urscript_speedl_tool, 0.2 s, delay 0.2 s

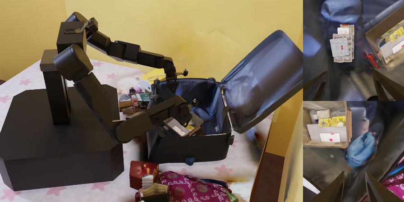R 165 1068 1357, 20 94 28, 57 13 -81, 35. L 137 1106 1756, 20 97 -14, -3 -14 -99, 74. Camera 1318, 0 56 83, 100 0 0

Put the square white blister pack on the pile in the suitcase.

halt
